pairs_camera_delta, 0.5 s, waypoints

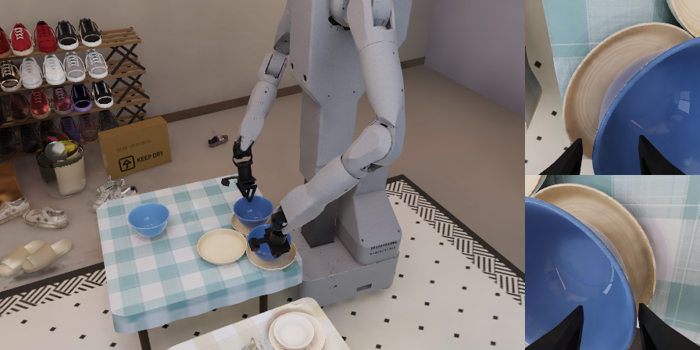R -62 98 2064, 10 96 27, -31 -23 92, 44. L 44 283 1799, -11 61 79, -32 -77 55, 44. Base. Camera 1343, 0 -83 -56

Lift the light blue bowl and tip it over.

R: position x=-27 y=-45 z=-11 rotation rx=+2.2 ry=-9.6 rz=-2.3 grip=+1 | L: position x=-7 y=-38 z=-54 rotation rx=+4.1 ry=-2.8 rz=+1.4 grip=+11
